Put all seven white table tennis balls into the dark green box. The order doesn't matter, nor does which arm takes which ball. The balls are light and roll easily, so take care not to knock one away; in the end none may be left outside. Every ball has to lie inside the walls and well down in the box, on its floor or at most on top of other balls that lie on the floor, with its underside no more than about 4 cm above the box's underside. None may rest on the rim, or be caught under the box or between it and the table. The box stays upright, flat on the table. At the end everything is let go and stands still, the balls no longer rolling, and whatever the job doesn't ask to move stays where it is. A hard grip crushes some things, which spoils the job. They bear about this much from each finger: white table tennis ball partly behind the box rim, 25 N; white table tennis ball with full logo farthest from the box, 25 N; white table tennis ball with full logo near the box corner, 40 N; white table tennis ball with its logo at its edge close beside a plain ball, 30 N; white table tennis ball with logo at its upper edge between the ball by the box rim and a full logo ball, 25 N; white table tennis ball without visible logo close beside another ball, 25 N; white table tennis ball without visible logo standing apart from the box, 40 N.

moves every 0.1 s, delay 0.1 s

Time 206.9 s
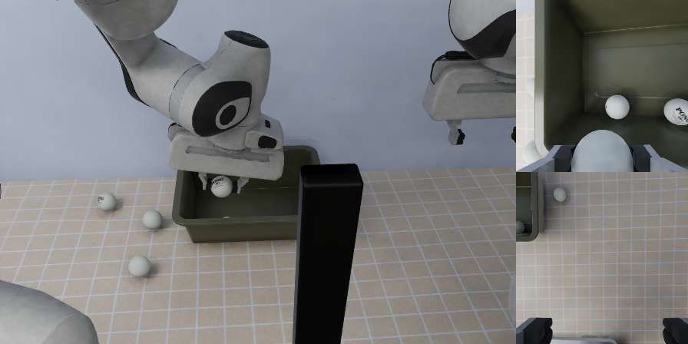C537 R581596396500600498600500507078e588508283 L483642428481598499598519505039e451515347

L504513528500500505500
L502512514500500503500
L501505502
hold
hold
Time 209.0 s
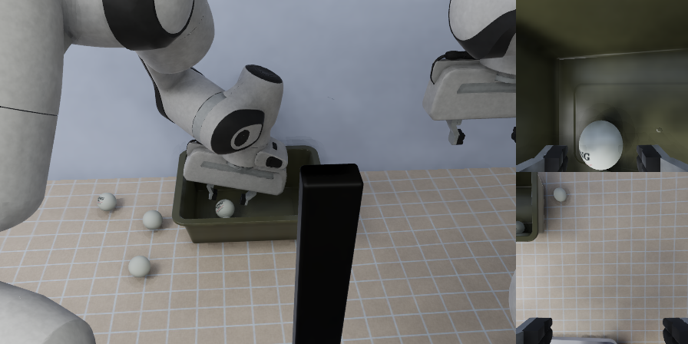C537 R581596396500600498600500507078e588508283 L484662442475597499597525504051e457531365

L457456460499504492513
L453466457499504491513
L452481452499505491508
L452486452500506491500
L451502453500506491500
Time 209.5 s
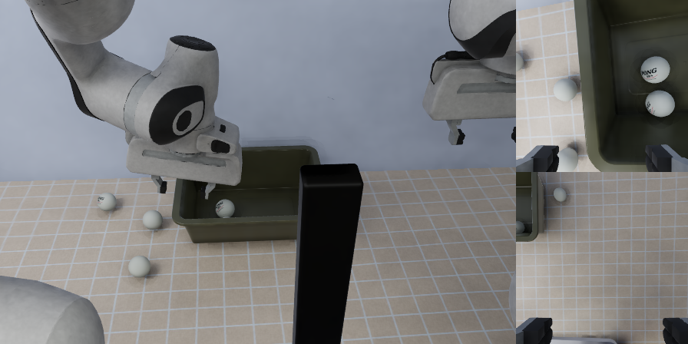C537 R581596396500600498600500507078e588508283 L463643421488599499599512496064e444512344

L452516454500505491500
L467534468500504493500
L479542481501503495500
L494535495501502497500
L498524500
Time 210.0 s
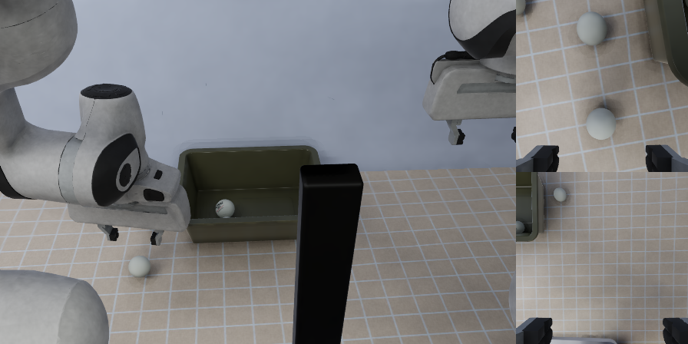C537 R581596396500600498600500507078e588508283 L446656403499600499599501488064e439510340

L500506503
hold
hold
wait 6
L500508500
L500516500
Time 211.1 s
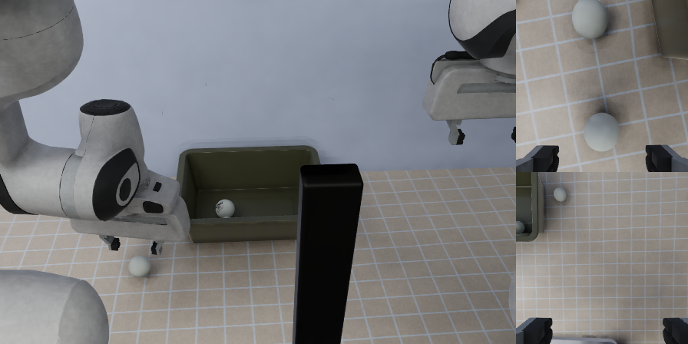C537 R581596396500600498600500507078e588508283 L446660403500600500599500488064e439514347

L500526500
L500530501
L500522501
L500514501
L499503501500500500475
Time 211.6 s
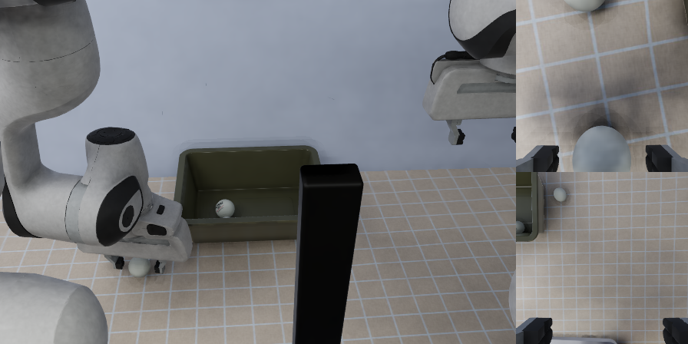C537 R581596396500600498600500507078e588508283 L446672403500600500599500488064e440521358

L499501500500500500475
L500500500500500500489
hold
L500492500
L500483500
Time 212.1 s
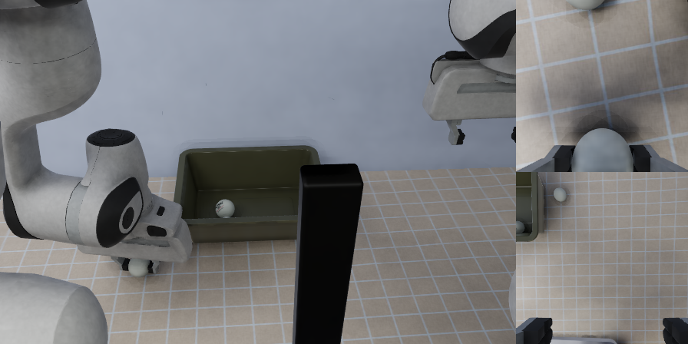C537 R581596396500600498600500507078e588508283 L446672403500600500599500488039e440520357

L502461502499499501500
L503445503
L514441516499498503500
L522448526500497505500
L535467541499496506500
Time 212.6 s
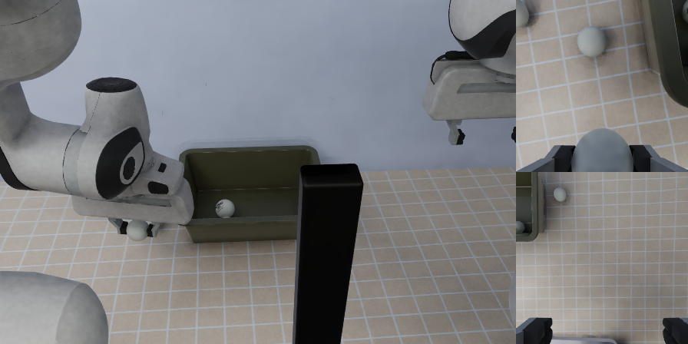C537 R581596396500600498600500507078e588508283 L449650408497600501599503490039e440511340

L537478548499495507500
L538493552499495507500
L539500554500496507500
L540506553500496507500
L539507553500495507500
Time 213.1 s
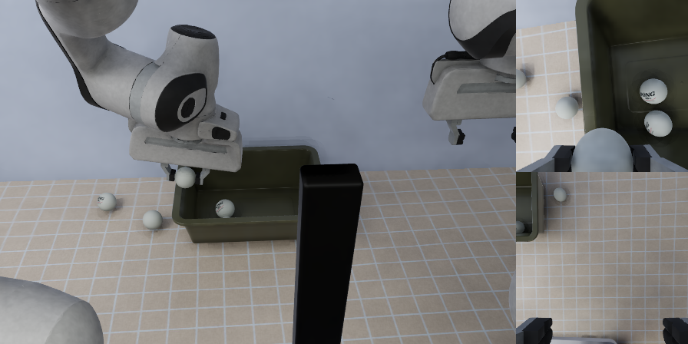C537 R581596396500600498600500507078e588508283 L468643434486599500599514498039e447516349

L533509546500496507500
L529509540500496506500
L517506526500497505500
L511503516500498503500
L503500505
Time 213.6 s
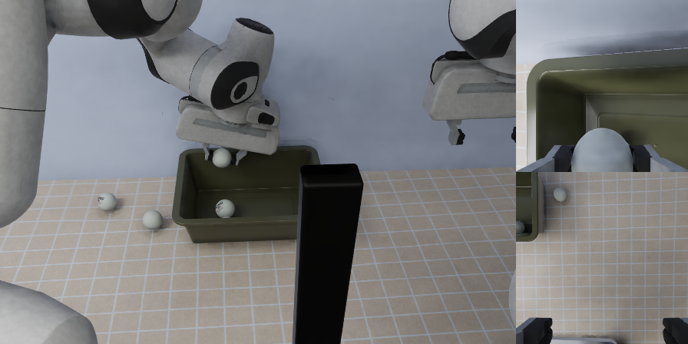C537 R581596396500600498600500507078e588508283 L481647454476597499597524505039e456529365

hold
hold
hold
hold
hold
hold
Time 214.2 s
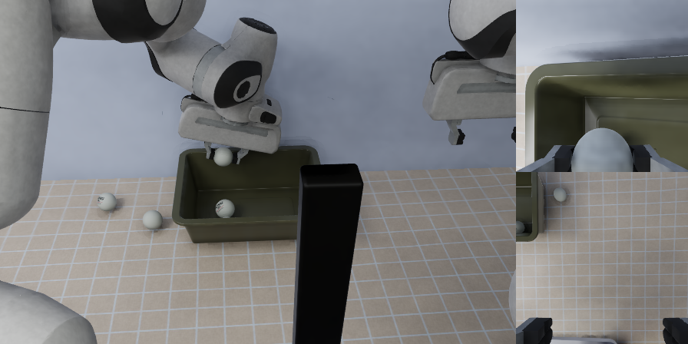C537 R581596396500600498600500507078e588508283 L482647455475597499597525505039e457531366

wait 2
L502507502
L503514504
L505530507
L506541509
L504540507
L502532504
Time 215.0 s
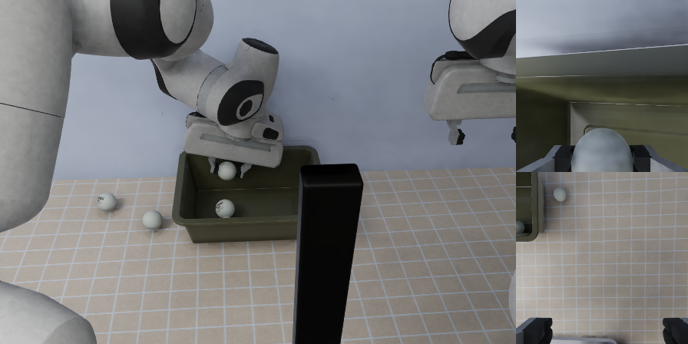C537 R581596396500600498600500507078e588508283 L483660457476597498597524505039e459537370

L500517502
L500511502
L500506503500500501512
L500504503500500501512
L500492502500500501508
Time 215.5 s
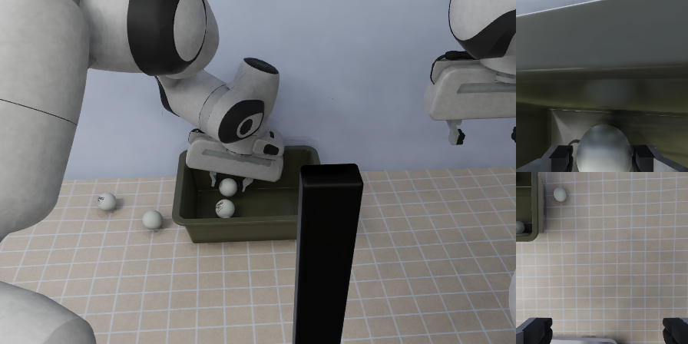C537 R581596396500600498600500507078e588508283 L484667457475597498597525505047e460542373

L500481501
L487461499500500498500
L475451497500500496500
L453457494500500494513
L443471493500500494513
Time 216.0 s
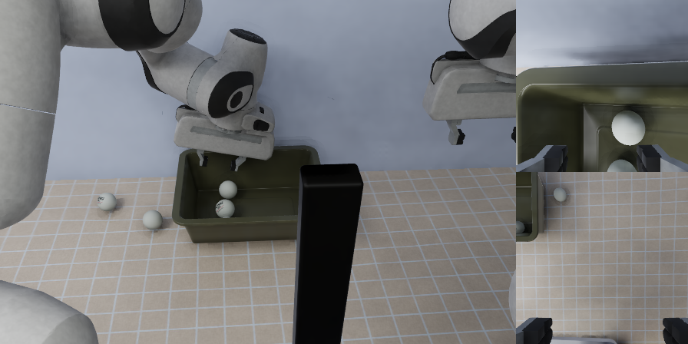C537 R581596396500600498600500507078e588508283 L476651457478598498597522505054e455533368

L439487491500500493508
L438491493501500493500
L438497493501500493500
L438502493500501493500
L439513493500501493500
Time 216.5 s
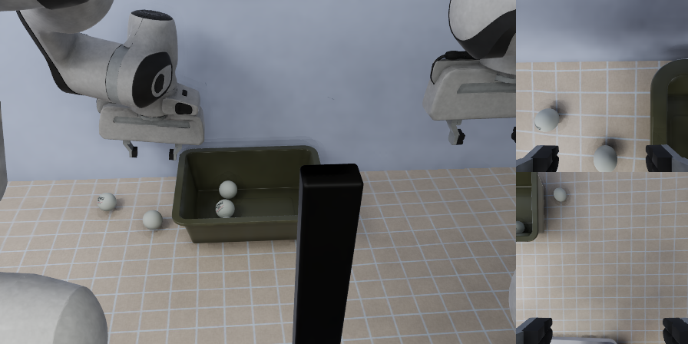C537 R581596396500600498600500507078e588508283 L444644452489599499599511506064e439522360

L441519494501500493500
L457528496501500494500
L470534498500500495500
L489528502
L497519503
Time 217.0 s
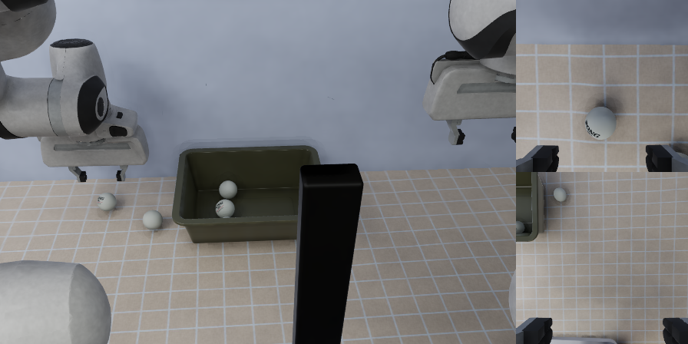C537 R581596396500600498600500507078e588508283 L420657448499600499600501506064e428525363

L501506503
L501502501
hold
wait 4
L499509501
L500517500
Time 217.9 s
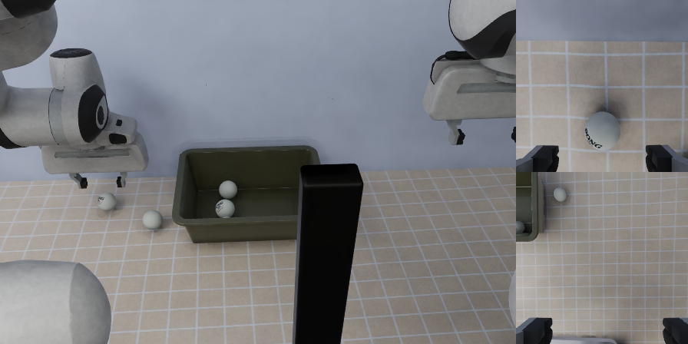C537 R581596396500600498600500507078e588508283 L419660448500600499600500506064e427529366

L500527501501500499500
L501530501
L500522501
L500513502
L500503502500501500474
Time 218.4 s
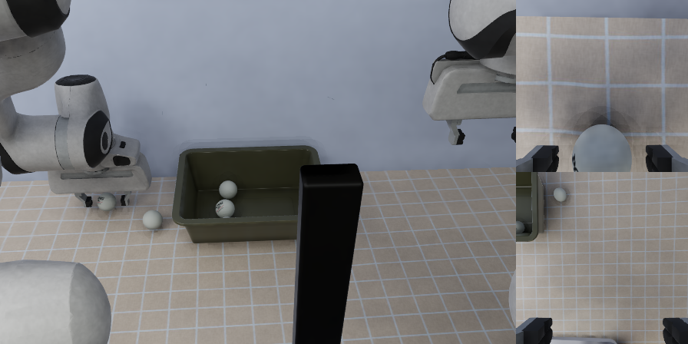C537 R581596396500600498600500507078e588508283 L420672448501600500600499506064e426535372

L500501501500501500474
L500501500500500500489
hold
L500491500
L500483500
